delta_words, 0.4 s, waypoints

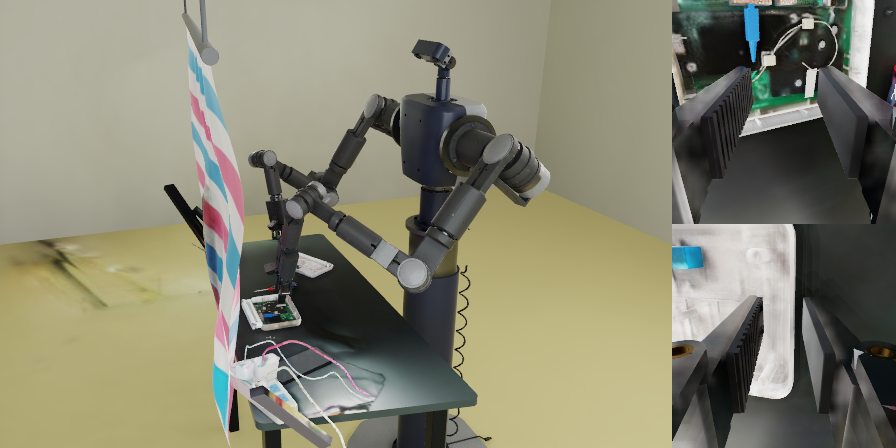R -171 849 2025, 17 97 -17, -73 24 64, 22. L -158 791 1598, -18 89 41, -24 -44 86, 36. Camera 878, 0 34 94, 100 0 0

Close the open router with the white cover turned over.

R right 3 down 7 away 1 tipaway 1 ccw 1 tipright 1 close 22 L right 21 up 12 near 2 tipaway 12 tipleft 5 open 10
